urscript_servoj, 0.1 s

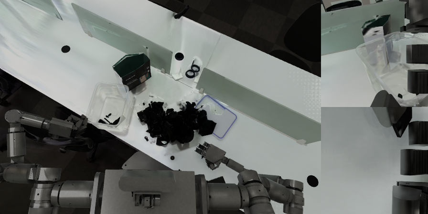R joints -121 31 -148 95 17 56 152, 228 -328 14, 11 9 -99, -85 -51 -14, 10, tips -60 -79 125, -62 -101 125, -33 -102 108, -6 -90 63. L joints -92 -23 -103 86 -135 -111 -30, 367 434 276, 78 2 -62, 2 -100 1, 22, tips -58 92 119, -58 118 115, -34 141 123, -11 105 32. Camera 46 -25 1348, 35 -1 -94, 2 -100 1
servoj([-2.1067, 0.5407, -2.5844, 1.6654, 0.2990, 0.9732, 2.6527]) # right
rq_move(234) # right
set_thumb([-0.060, -0.079, 0.125]) # right
set_index([-0.062, -0.101, 0.125]) # right
set_middle([-0.033, -0.102, 0.108]) # right
set_ring([-0.006, -0.090, 0.063]) # right
servoj([-1.6083, -0.4003, -1.7995, 1.5061, -2.3646, -1.9435, -0.5198]) # left
rq_move(211) # left
set_thumb([-0.058, 0.092, 0.119]) # left
set_index([-0.058, 0.118, 0.115]) # left
set_middle([-0.034, 0.141, 0.123]) # left
set_ring([-0.011, 0.105, 0.032]) # left

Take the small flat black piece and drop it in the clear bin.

servoj([-2.1062, 0.5438, -2.5849, 1.6563, 0.2945, 0.9862, 2.6561]) # right
rq_move(238) # right
set_index([-0.063, -0.101, 0.125]) # right
set_middle([-0.033, -0.101, 0.108]) # right
rq_move(209) # left
set_thumb([-0.057, 0.093, 0.118]) # left
set_index([-0.058, 0.117, 0.115]) # left
